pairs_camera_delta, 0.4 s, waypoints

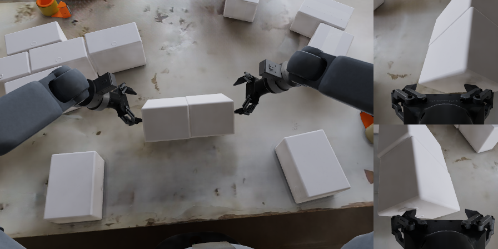R 160 -89 942, -52 20 83, 11 -95 29, 102. L -160 -59 932, 48 11 87, 30 91 -28, 102. Camera 996, 0 -42 -91

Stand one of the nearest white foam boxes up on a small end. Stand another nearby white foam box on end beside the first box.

R: position x=-14 y=-27 z=-2 rotation rx=+0.2 ry=-1.8 rz=-0.2 | L: position x=+11 y=-31 z=-3 rotation rx=+0.6 ry=+1.6 rz=+0.0
